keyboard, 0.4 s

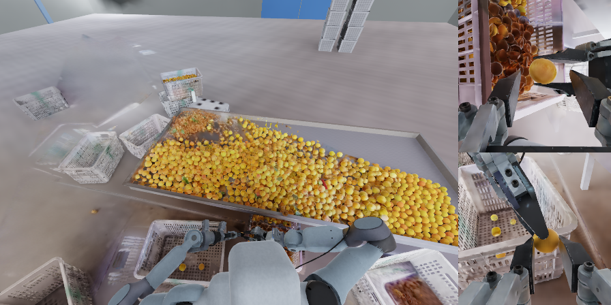R 52 1112 392, -87 42 26, 28 0 96, 24. L 41 1105 388, 84 49 23, 53 -83 -15, 47. Camera 1504, -2 72 70, 100 2 0

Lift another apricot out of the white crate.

R> d35 r9 s10 e2 x7 L> a72 f8 s7 k3 q4 j5 z4
